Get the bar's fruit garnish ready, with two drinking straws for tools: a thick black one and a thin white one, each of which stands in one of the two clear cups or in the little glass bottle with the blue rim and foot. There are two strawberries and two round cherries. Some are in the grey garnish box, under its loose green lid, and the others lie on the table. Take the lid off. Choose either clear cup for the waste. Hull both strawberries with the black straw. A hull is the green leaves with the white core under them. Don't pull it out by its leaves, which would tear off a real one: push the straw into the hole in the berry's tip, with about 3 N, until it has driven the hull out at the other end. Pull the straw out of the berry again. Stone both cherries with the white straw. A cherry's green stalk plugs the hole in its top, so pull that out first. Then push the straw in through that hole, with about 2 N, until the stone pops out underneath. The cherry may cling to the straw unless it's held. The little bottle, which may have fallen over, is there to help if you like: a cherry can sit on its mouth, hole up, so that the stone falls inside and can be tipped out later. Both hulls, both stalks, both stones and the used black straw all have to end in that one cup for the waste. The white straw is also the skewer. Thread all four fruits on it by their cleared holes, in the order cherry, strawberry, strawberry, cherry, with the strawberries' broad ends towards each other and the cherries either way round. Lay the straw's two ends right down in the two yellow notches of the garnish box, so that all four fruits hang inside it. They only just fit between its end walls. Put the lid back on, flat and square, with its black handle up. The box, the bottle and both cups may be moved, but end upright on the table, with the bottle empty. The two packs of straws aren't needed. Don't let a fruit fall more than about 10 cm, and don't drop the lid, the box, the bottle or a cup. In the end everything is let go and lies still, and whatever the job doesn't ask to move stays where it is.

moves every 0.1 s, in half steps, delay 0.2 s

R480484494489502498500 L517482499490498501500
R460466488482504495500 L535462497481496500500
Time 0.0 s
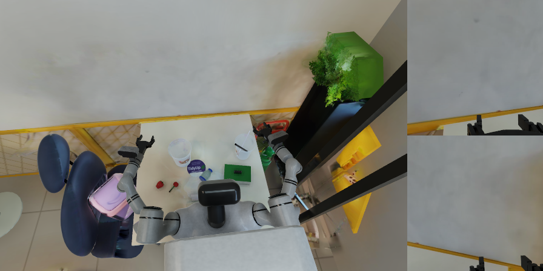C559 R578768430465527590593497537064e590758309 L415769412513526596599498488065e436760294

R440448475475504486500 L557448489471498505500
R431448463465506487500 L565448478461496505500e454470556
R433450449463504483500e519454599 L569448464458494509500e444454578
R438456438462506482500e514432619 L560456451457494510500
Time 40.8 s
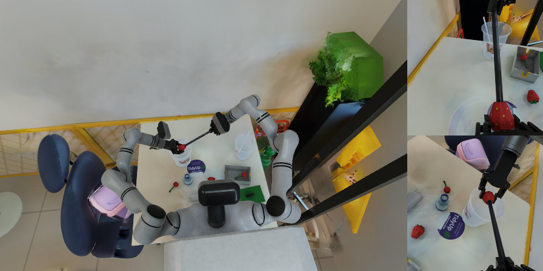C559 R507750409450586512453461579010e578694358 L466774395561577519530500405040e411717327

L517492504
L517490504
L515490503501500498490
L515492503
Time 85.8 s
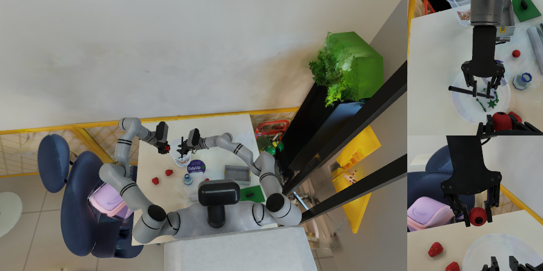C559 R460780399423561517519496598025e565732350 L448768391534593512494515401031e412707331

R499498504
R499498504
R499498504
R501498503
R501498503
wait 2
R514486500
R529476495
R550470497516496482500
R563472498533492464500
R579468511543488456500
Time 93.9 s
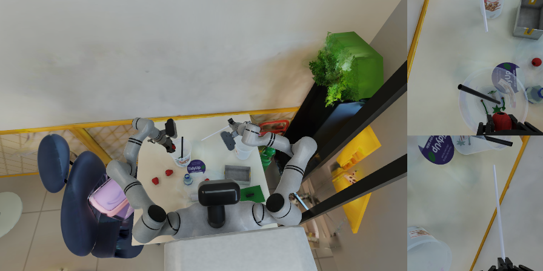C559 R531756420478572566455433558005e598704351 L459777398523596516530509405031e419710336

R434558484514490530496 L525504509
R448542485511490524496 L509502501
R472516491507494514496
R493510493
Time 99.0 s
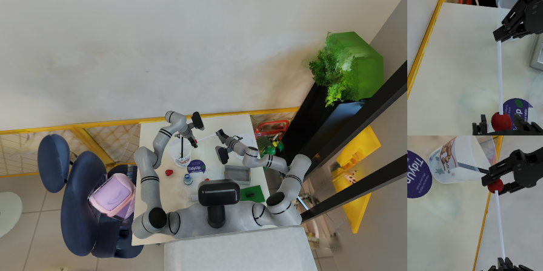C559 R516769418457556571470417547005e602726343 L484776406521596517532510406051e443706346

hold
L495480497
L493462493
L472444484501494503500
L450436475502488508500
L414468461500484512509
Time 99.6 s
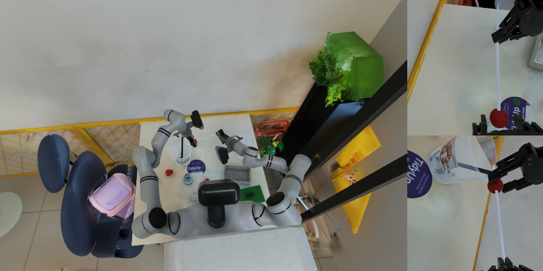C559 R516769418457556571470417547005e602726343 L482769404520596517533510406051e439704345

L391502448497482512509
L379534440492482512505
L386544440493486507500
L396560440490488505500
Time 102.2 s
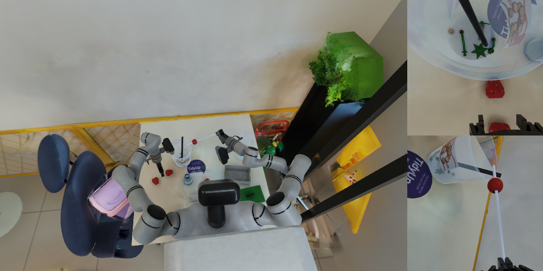C559 R516769418457556571470417547005e602726343 L432805372498599489547491412059e418722331

L487494491
L492496495
L495498497
hold
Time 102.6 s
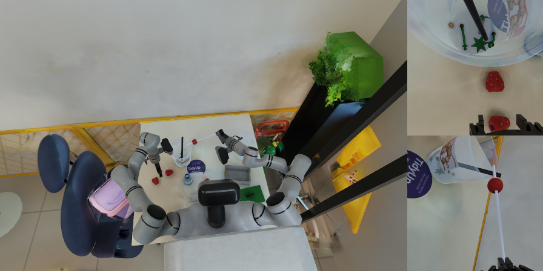C559 R516769418457556571470417547005e602726343 L430804371496599488547492412059e417721331

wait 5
L517508506501500496500
L532514513502498494500
L535516516504498493500
L521510511
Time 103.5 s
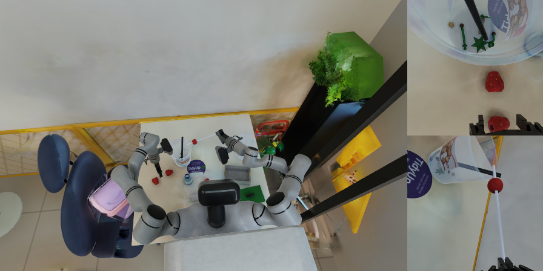C559 R516769418457556571470417547005e602726343 L432806372499599488548491413059e417721331

L515508507
L516508508502500497500
L518508509
L515508507502498497500
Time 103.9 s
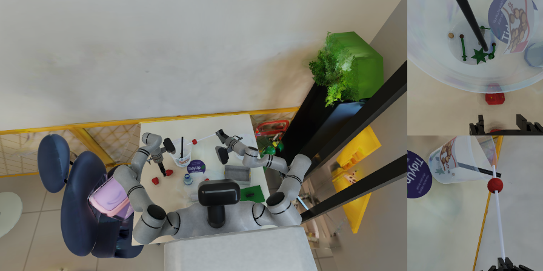C559 R516769418457556571470417547005e602726343 L436807374501600490548491413059e419723332

L515506507
L513506506502498497500
L515506507
L511506505
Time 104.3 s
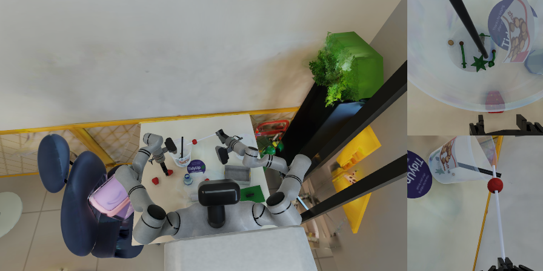C559 R516769418457556571470417547005e602726343 L439809375503600492549491413059e420724332

L505502503
hold
hold
hold
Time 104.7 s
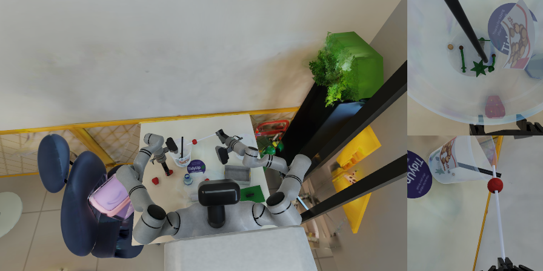C559 R516769418457556571470417547005e602726343 L440809375504600492549491413059e420724332

L483492494498500503500
L469486485497500505500
L468486484497502505500
L480494490
L487494491498500503500
L485492490
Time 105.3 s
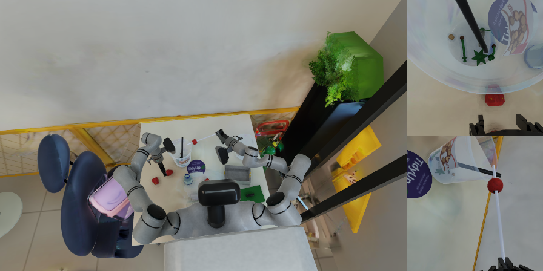C559 R516769418457556571470417547005e602726343 L435807373501600490549491413059e418723331

L482492491498500503500
L485494490
L488494492498500503500
L488496492
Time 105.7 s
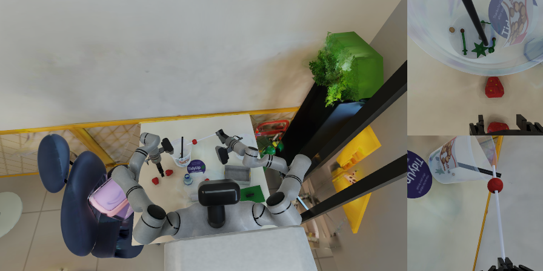C559 R516769418457556571470417547005e602726343 L432805372499599489549491413059e417722331

L487494494498500503500
L490496493
L495498497
hold
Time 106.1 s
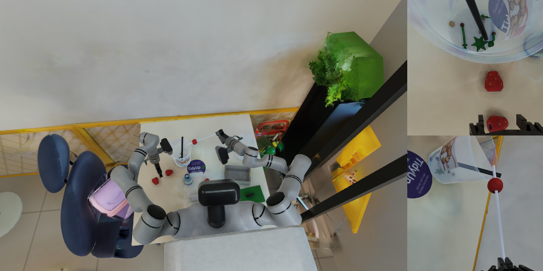C559 R516769418457556571470417547005e602726343 L430804370497599488549491413059e417721331

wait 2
L516510508502500497500
L531516515504500493500
L535516516504502493500
L520508510
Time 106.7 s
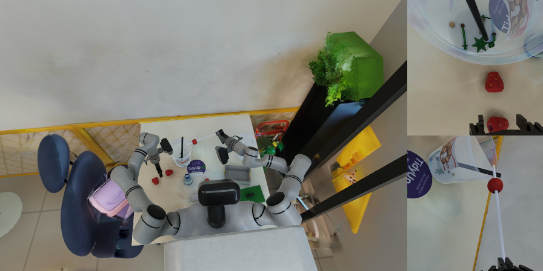C559 R516769418457556571470417547005e602726343 L433806371499599489549491413059e417722331

L515506510502500497500
L517508511
L520508510502500497500
L518506509
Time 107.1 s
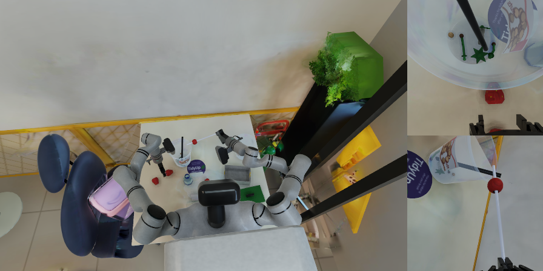C559 R516769418457556571470417547005e602726343 L436807373501600490549491413059e419723331

L515506507502500497500
L515506510
L515506507502500497500
L513504506
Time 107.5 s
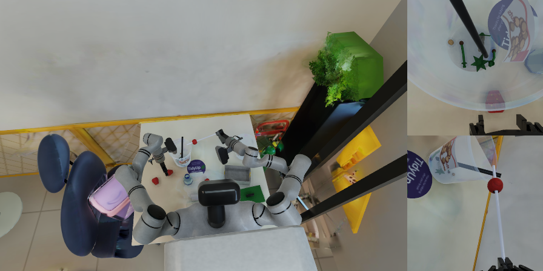C559 R516769418457556571470417547005e602726343 L439809375503600491549491413059e420724332

L507502504
L503500502
L503500502
L503500502
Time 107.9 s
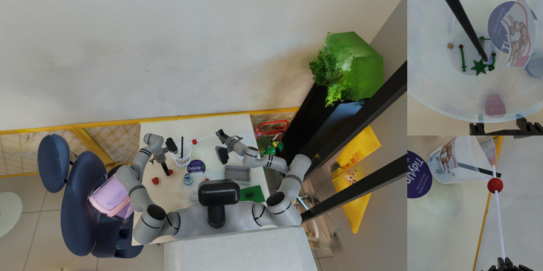C559 R516769418457556571470417547005e602726343 L440809375504600492548491413059e421724332

L503500502
L503500502
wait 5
L484492492498500503500
L470486483497500505500
L465484480496500507500
L478492486
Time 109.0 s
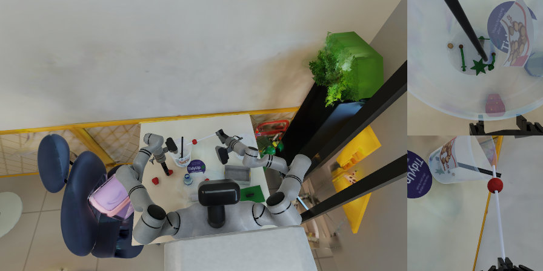C559 R516769418457556571470417547005e602726343 L438808374502600491548491413059e420724332

L483494489
L483494486498500503500
L481494485
L483494489498500503500
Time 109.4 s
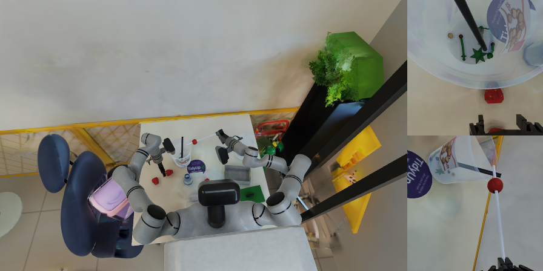C559 R516769418457556571470417547005e602726343 L434806372500599490548491413059e417722331

L483494489
L487494491498500503500
L486496489
L489496491498500503500
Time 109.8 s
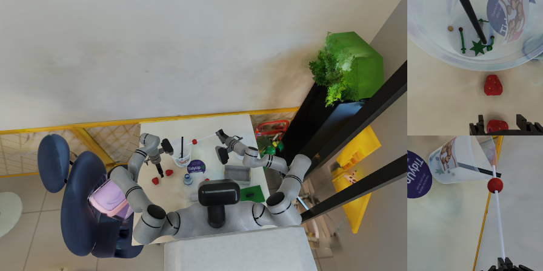C559 R516769418457556571470417547005e602726343 L432805370498599489548491413059e416722330

L493498493
L497500498
L497500498
L497500498
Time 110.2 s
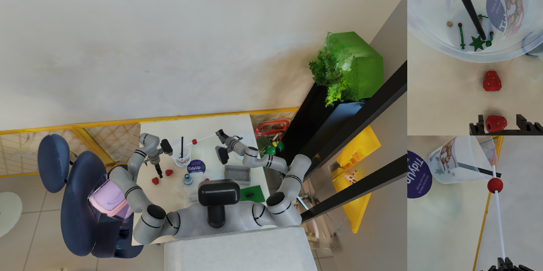C559 R516769418457556571470417547005e602726343 L430804370497599488549491413059e416721330

L497500498
L497500498
L497500498
L497500498
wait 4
L516508508501500496500
L530516517502500494500
L535516520504502493500
L521508511
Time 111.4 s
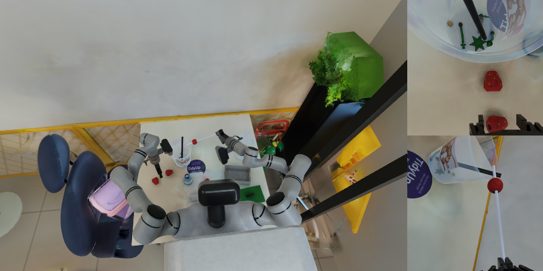C559 R516769418457556571470417547005e602726343 L432806371499599489549491413059e417722330

L515508510502500497500
L517508511
L518508512502500497500
L515506510
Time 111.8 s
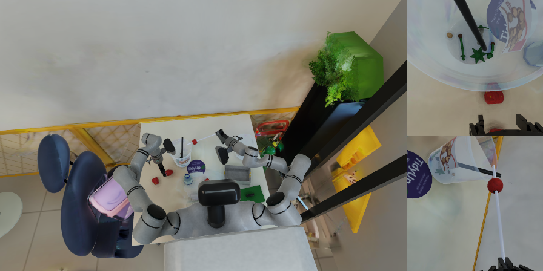C559 R516769418457556571470417547005e602726343 L436807373501600490548491413059e419723331

L513506509502500497500
L515506510
L516506508502500497500
L513504506
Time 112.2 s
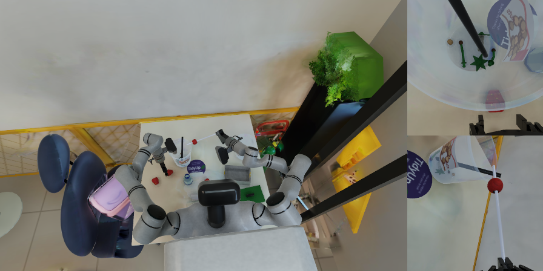C559 R516769418457556571470417547005e602726343 L438809375503600491548491413059e420724332

L507502504
L503502502
hold
hold
